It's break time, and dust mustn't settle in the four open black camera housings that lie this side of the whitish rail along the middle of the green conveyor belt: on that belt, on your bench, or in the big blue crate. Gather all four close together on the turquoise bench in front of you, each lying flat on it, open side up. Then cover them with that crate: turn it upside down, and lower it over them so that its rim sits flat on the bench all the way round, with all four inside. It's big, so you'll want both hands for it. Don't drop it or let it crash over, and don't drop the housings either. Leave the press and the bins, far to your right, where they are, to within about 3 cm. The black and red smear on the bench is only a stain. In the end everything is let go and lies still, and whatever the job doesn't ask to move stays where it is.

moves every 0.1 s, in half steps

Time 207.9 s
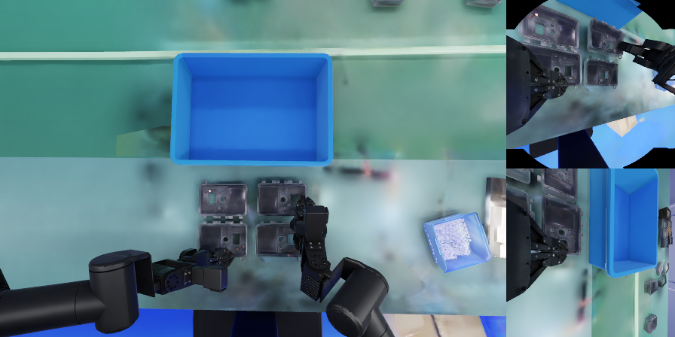C585 R530709244501580560600499498004e574644138 L479709204553585500500500400004e373616190

R494510498 L502510494
R494506498e509500507 L502506494
R496508499e509500507 L501506496
R498510499 L501508498
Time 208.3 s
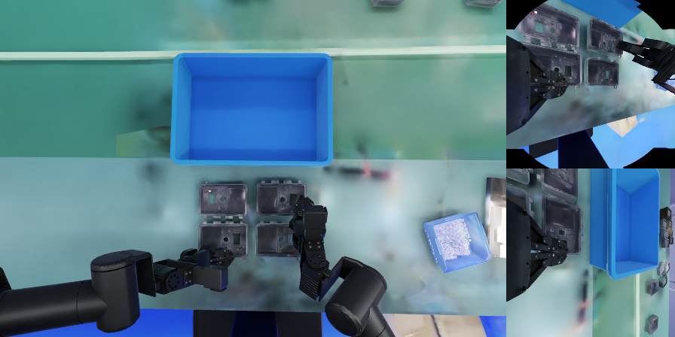C585 R530711244501580560600500498004e575644139 L479711204553585500500500400004e373617190

R497510498 L501510496
R497510498 L502510494
R498510499 L501510496
R498510499 L502510497
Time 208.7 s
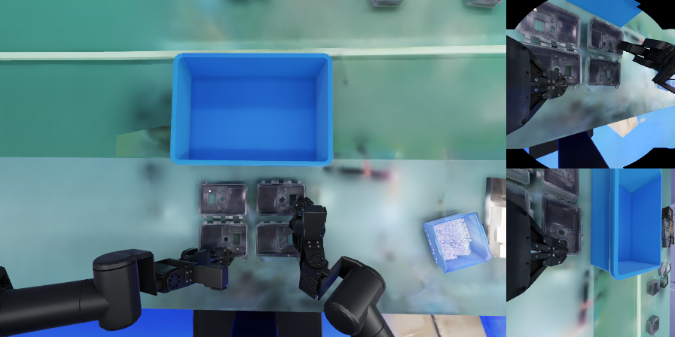C585 R530712244501580560600500498004e575644139 L479712204553585500500500400004e374618190

R497510500 L502510497
R497510498 L501508496
R497506498500500500523 L501506496500502500522
R497504498499500502523 L501502496500502500522
